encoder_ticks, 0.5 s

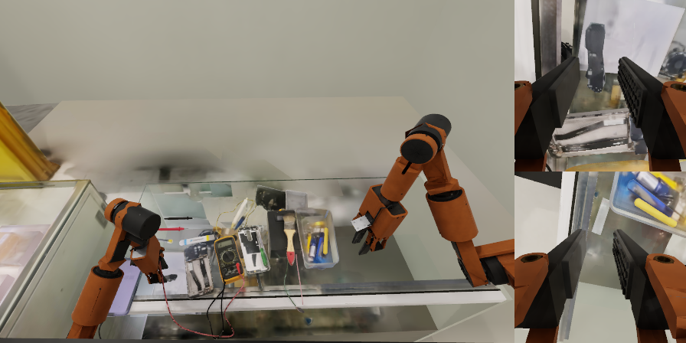R joints 150 -72 -118 -99 56 140 -56, 375 -269 241, -1 -1 -100, 97 25 -1, 24. L joints -94 -99 119 -119 7 126 -126, 356 284 91, 1 -1 -100, 98 19 1, 34. Torso joints 18. Base. Camera 59 1 830, 70 0 -71, 1 -100 0
3756,1232,708,925,2690,3638,1407,24,977,924,3403,693,2125,3482,609,34,18,0,0,2048

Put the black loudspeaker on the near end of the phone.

3756,1232,708,925,2690,3638,1407,26,996,938,3402,719,2115,3438,594,34,18,0,0,2048
